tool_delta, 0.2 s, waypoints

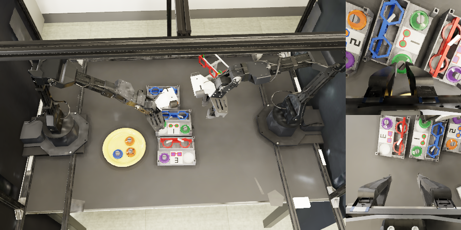R 123 950 596, -36 93 -6, -16 0 99, 50. L -46 1106 639, 35 93 13, 35 -1 -94, 15. Camera 1175, 0 86 52, 100 0 0

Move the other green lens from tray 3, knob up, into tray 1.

R504500498500499500501 L502501504499501500485
